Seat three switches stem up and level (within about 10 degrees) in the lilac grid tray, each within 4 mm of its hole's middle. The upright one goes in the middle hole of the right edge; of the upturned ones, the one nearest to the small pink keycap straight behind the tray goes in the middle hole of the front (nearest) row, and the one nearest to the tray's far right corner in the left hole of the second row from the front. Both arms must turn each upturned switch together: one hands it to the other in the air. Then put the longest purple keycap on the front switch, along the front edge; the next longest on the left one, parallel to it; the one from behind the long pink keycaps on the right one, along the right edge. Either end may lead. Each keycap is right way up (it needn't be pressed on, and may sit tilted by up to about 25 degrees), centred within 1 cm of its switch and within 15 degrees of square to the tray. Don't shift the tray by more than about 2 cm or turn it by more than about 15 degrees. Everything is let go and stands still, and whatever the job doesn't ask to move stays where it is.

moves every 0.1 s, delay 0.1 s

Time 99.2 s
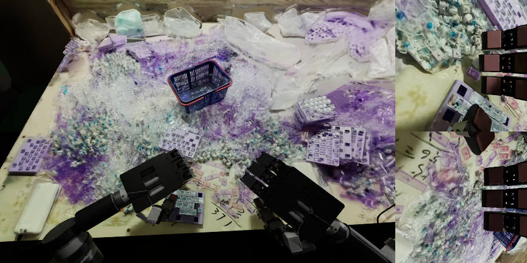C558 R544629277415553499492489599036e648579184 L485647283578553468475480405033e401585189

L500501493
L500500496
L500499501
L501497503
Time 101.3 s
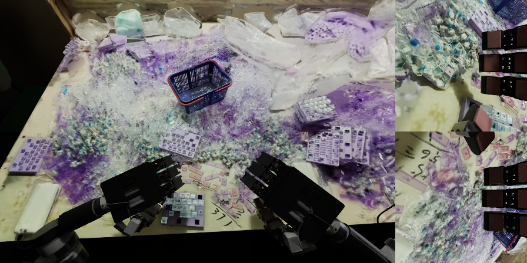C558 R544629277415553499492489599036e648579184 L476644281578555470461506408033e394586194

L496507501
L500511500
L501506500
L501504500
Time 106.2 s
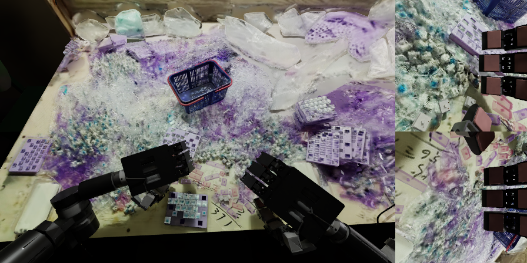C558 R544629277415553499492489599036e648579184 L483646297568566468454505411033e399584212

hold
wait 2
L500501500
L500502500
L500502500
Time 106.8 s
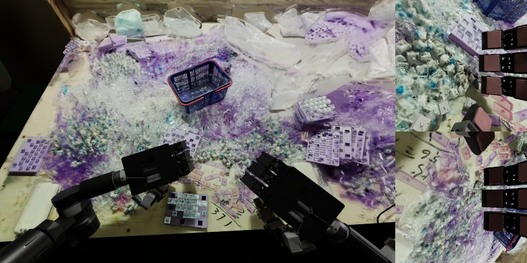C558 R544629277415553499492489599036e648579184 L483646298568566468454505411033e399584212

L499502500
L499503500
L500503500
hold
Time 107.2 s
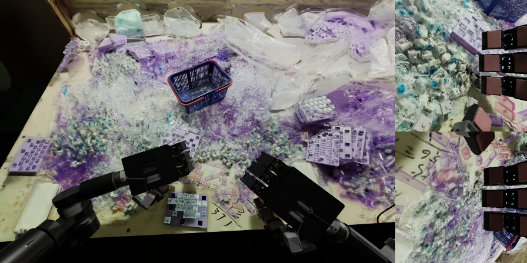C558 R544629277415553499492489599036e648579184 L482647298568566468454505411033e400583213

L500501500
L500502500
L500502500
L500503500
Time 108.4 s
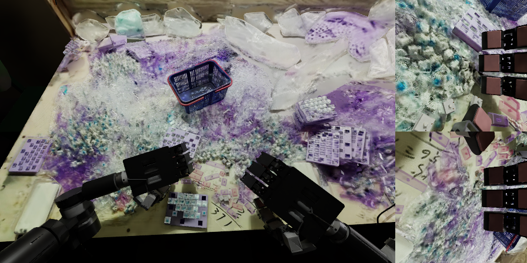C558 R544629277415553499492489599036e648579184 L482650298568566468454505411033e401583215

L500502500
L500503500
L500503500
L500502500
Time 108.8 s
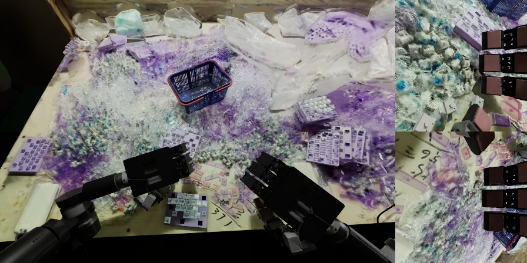C558 R544629277415553499492489599036e648579184 L482651298568566468454505411033e402583215

L500502500
L500502500
L500502500
hold
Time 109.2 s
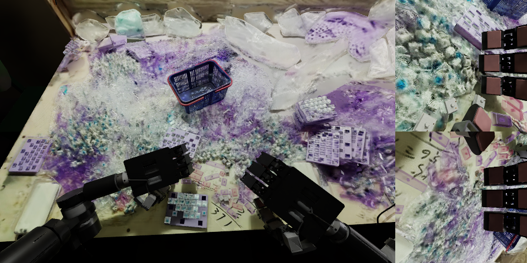C558 R544629277415553499492489599036e648579184 L482651298568566468454505411033e402582216

hold
L500501500
L500502500
hold
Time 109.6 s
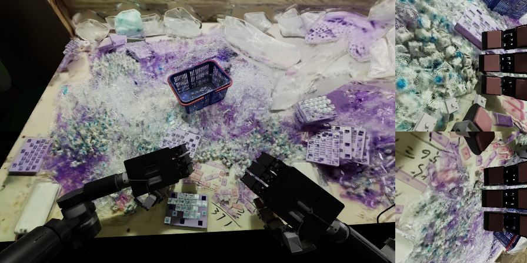C558 R544629277415553499492489599036e648579184 L482652298568566468454505411033e402582216

hold
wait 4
L501500501
hold
L500500500500500500485
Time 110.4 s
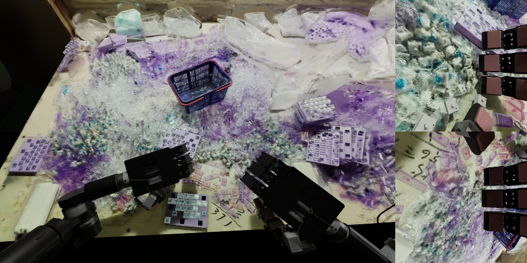C558 R544629277415553499492489599036e648579184 L483652298568566468454505411033e403582217

L500500500500500500485
hold
hold
hold
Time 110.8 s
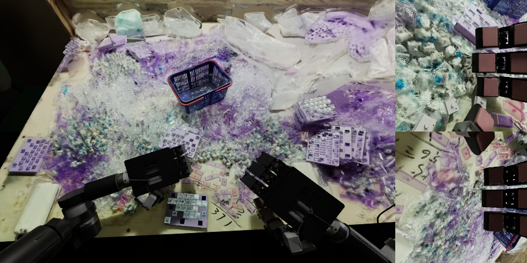C558 R544629277415553499492489599036e648579184 L483652298568566468454505411018e403582216

hold
L500498500
L500496500
L500489500
L500482500
L499489500
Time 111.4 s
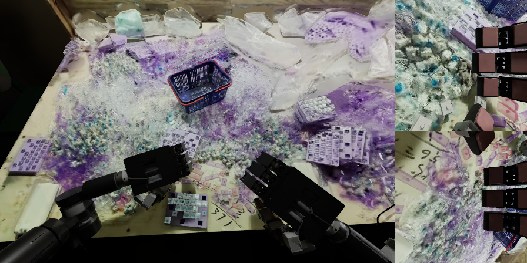C558 R544629277415553499492489599036e648579184 L483648298568566468454505411018e401583215

L499498500
hold
hold
L502493496
L503487492
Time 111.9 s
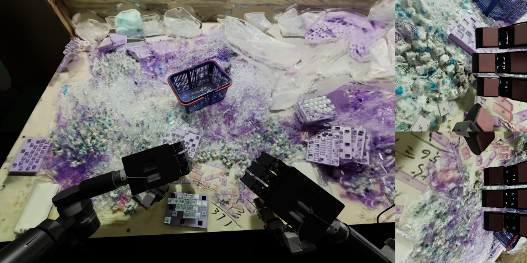C558 R544629277415553499492489599036e648579184 L483646298568566468454505411018e399584212

L504493489501498501500
L506499488501496502500
L507500487500495502500
L507499488501495502500
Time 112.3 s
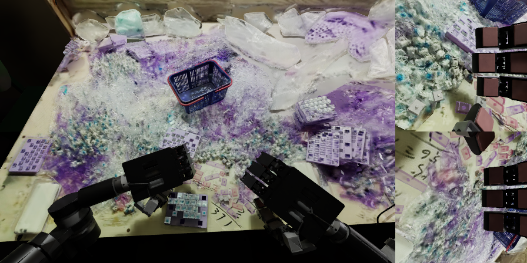C558 R544629277415553499492489599036e648579184 L485643293568568472458505410018e399585203

L508499488501496502500
L507500489500496502500
L506500490501496501500
L503500494
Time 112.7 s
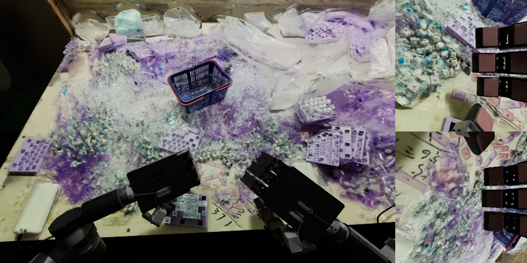C558 R544629277415553499492489599036e648579184 L488643289567571478464505407018e401585194

L503500494500498501500
L504499494500497502500
L505499493
L504500493501498501500
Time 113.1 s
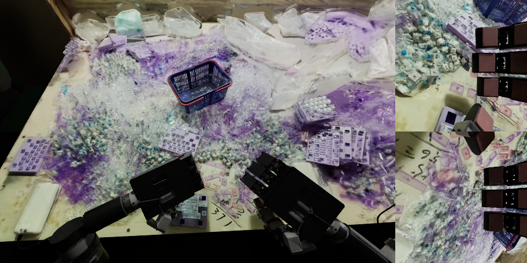C558 R544629277415553499492489599036e648579184 L490643286567572480467505406018e403585189

L503500494
L503500494500498500500
L503500496500498501500
L503500496500498501500
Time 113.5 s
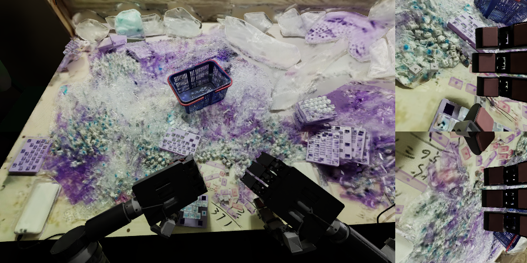C558 R544629277415553499492489599036e648579184 L491643284566573483470505405018e405584186

L502499496
L502500496
L502500497500499501500
L502500497
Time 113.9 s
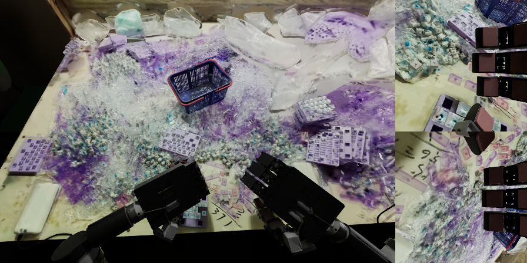C558 R544629277415553499492489599036e648579184 L492643283566574484472505404018e406584183

L502500497500499500500
L501500498
L501500498500499500500
L501500498
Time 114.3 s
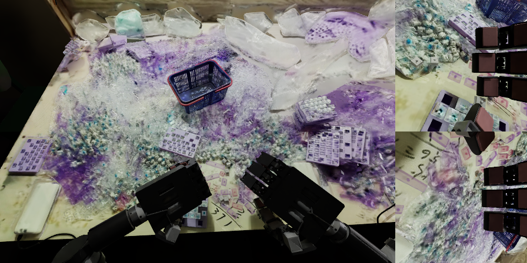C558 R544629277415553499492489599036e648579184 L493643282566574485473505404018e408584181

L502499498500499500500
L501499498
L501500498500499501500
L501500498
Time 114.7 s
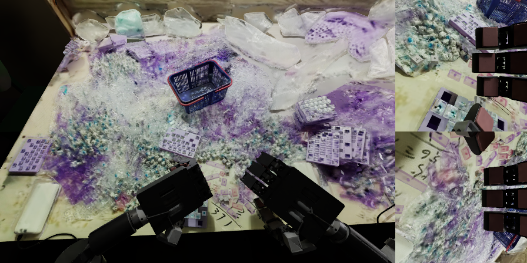C558 R544629277415553499492489599036e648579184 L493643281565574487474505403018e409583180

L502500498
L502500498500499500500
L501500498
hold
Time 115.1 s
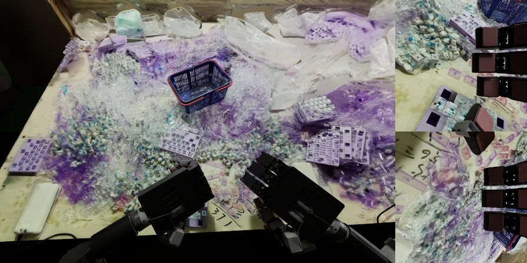C558 R544629277415553499492489599036e648579184 L494643280565575487475505403018e410583179

hold
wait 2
L500501501
hold
L500501501
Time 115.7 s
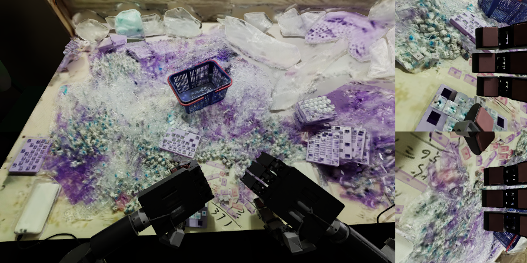C558 R544629277415553499492489599036e648579184 L494643280565575487476505403018e410583179

L500502502
L500503502
L500502501
L501502501
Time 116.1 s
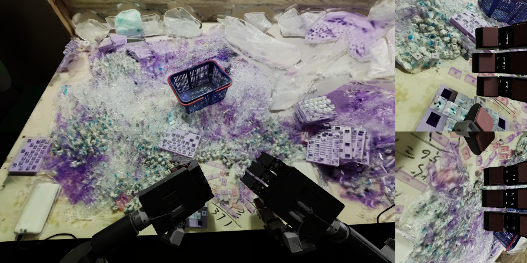C558 R544629277415553499492489599036e648579184 L494644280565575487476505403018e410583179

L500503501
hold
hold
L500501500
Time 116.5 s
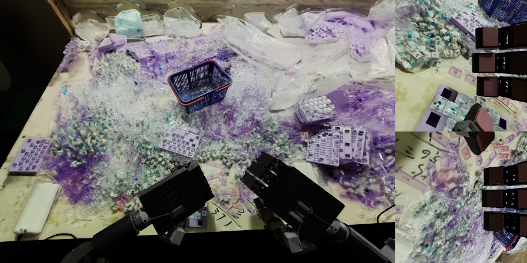C558 R544629277415553499492489599036e648579184 L494644280565575487476505403018e410583180

hold
hold
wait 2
L500500500500499500517
L500500500500499500517
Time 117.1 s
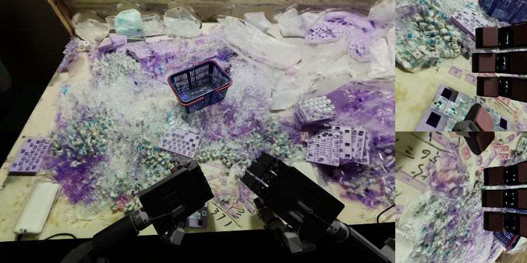C558 R544629277415553499492489599036e648579184 L494645281565575488476505403024e411583180

hold
hold
hold
hold
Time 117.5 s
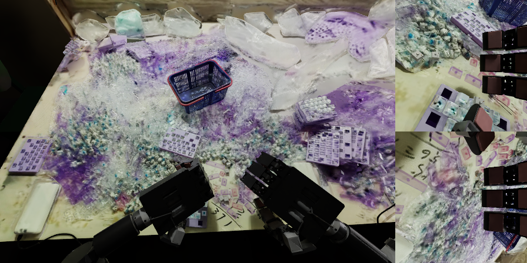C558 R544629277415553499492489599036e648579184 L494645281565575488476505403034e411583179

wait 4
L500499499
L500493499
L500488499
L500487500
L499487500
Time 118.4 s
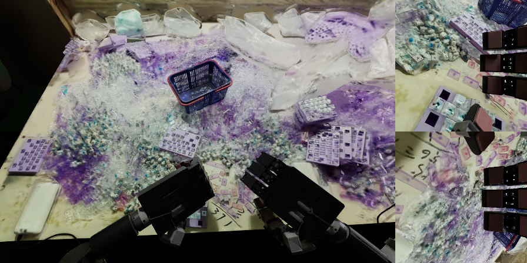C558 R544629277415553499492489599036e648579184 L494641280565575488477505403034e410583178

L499492500
hold
hold
hold
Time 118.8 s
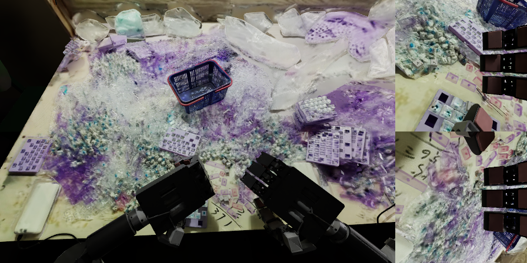C558 R544629277415553499492489599036e648579184 L493638280565575488477505403034e408583177

L500494499500500498500e498500497
L497477496498497491500e495499488
L492456493496494484500e490497478
L487440490496493479500e487495471
L483430487495493475500e486493467
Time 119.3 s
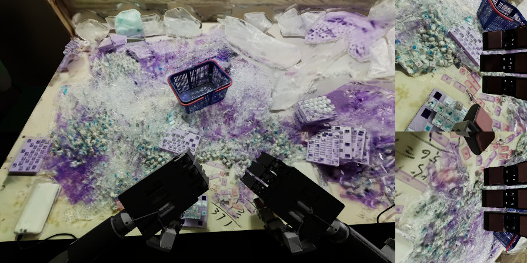C558 R544629277415553499492489599036e648579184 L491624278579561490483505402035e406582170

L481426484495495474500e485492467
L481430483497496477500e486491470
L483443485498497482500e489492476
L489466490499499489500e494494486
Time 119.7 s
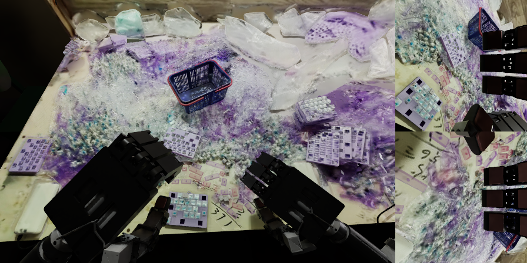C558 R544629277415553499492489599036e648579184 L484593272596527494493504400034e400579158

L496488496500500496500e498498495
L499498499
hold
hold
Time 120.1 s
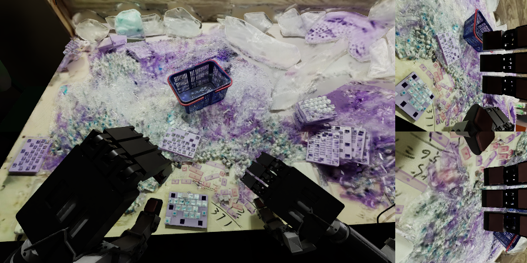C558 R544629277415553499492489599036e648579184 L482587270598521495493505400035e399577154

hold
L500500500499500500511
L500500500499500500511
hold
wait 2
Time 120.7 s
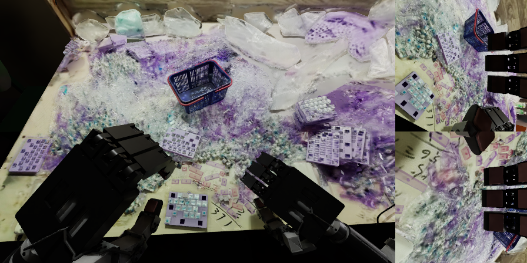C558 R544629277415553499492489599036e648579184 L482587270598521494493504400045e399577154

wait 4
L500500500500500500486
L500500500500500500486
hold
hold
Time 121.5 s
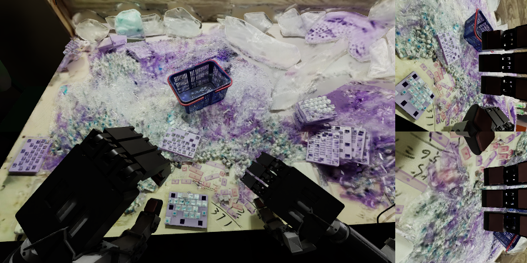C558 R544629277415553499492489599036e648579184 L482587270598521494493504400032e399577154

hold
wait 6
R495502503500501500500e494503501
R481508508500503501500e479509505
R464514513500505502500e460515509
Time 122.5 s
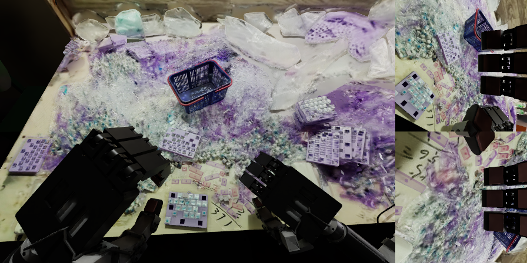C558 R542630278415553500494489599036e644580185 L482587270598521494493504400031e399577154

R447517514500506502500e444517512
R432516510500506502500e433514514
R425513505499505502500e429509514
R424508499499503501500e430503513
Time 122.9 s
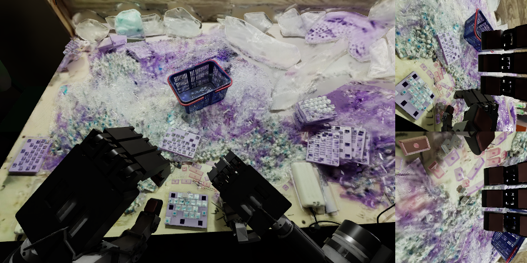C558 R518638283415552509503488599036e621586189 L482587270598521494493504400031e399577154

R428501494499502500500e438498510
R442497492499501499500e451495507
R465497494e471496504
R487498498e489498502
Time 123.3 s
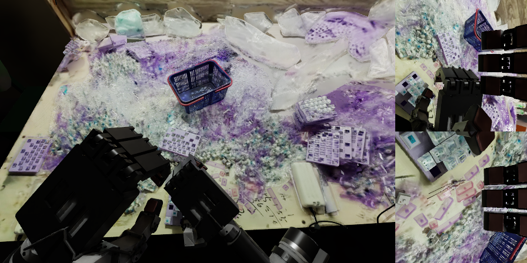C558 R492639280416553511506489599036e597585193 L482587270598521494493504400031e399577154

R498500500
hold
hold
hold
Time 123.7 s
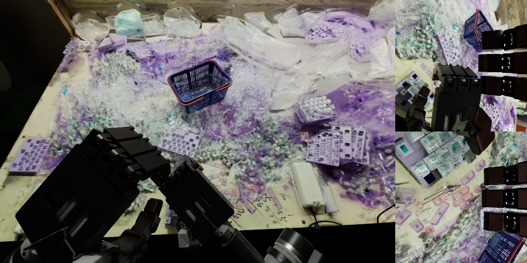C558 R490639280416553510506489599036e595585193 L482587270598521494493504400031e399577154

R499500500
R499501500
R499502500500501500500
R499502500
R498503500
R498503500
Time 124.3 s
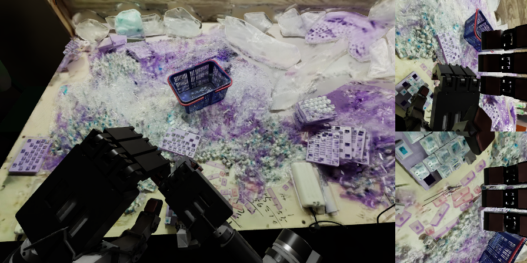C558 R490640280416553511507489599036e594585193 L482587270598521494493504400031e399577154

hold
R500502500
R500502500
R500502500
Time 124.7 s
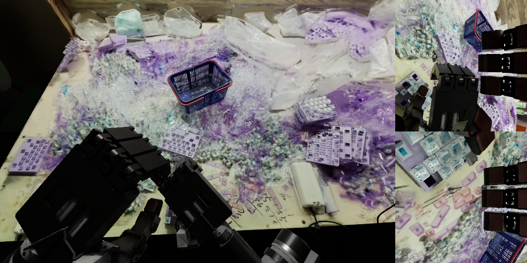C558 R489641280416553511507489599036e593584193 L482587270598521494493504400031e399577154

R500503500
R499503500
R499502500
R500502500
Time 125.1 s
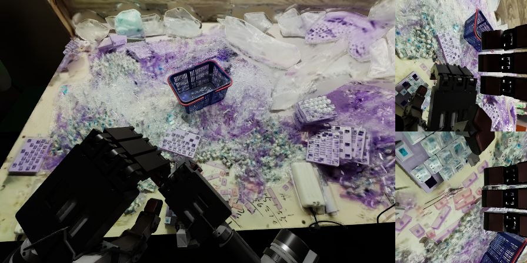C558 R489642280416553511507489599036e592584194 L482587270598521494493504400031e399577154

R500503500
R500503500
hold
hold
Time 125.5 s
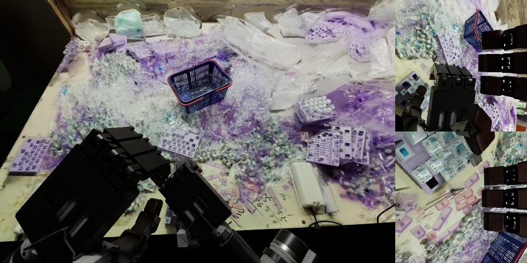C558 R489643280416553511507489599036e592584194 L482587270598521494493504400031e399577154

R499501500
R499502500
R500502500
R500503500
